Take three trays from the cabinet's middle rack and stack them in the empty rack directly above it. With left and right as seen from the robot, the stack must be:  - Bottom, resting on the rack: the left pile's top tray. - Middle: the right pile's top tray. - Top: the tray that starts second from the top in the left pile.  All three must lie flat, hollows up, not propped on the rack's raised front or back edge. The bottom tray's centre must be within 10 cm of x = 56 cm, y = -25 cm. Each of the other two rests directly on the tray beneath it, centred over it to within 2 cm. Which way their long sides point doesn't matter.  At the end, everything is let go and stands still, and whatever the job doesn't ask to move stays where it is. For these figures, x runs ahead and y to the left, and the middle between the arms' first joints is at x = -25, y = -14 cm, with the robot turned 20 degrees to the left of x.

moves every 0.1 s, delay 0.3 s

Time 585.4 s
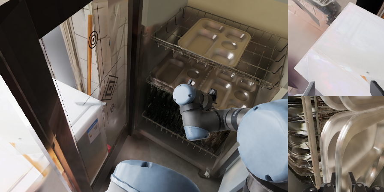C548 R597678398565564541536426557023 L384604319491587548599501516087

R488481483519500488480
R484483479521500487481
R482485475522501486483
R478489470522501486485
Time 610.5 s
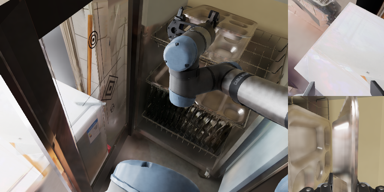C548 R570588415553519583510402516031 L384604319491587548599501516087

R504511507
R502508504
R501505503
R501503502
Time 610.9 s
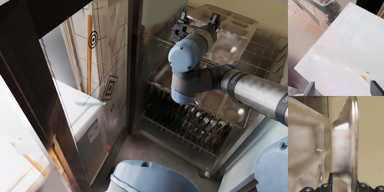C548 R574593421553516583509401513031 L384604319491587548599501516087

R500502502
hold
hold
hold
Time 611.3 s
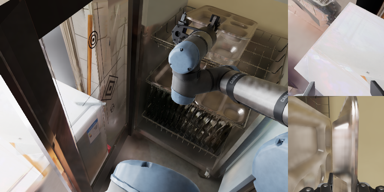C548 R575594422553516583509401513031 L384604319491587548599501516087

hold
hold
R501500500496500502514
R501502501493500504500
R502505502487500509513
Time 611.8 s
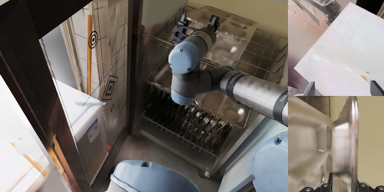C548 R575594422553516583509401513031 L384604319491587548599501516087

R503508504481500512513
R503512503478500514518
R503513502477500515505
R500514496479500514507
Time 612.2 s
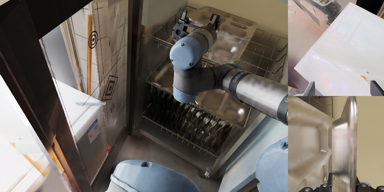C548 R575595422553522582512403519039 L384604319491587548599501516087

R497515492481501513508
R494514487484501510500
R491513483487501508500
R489510480491500506500
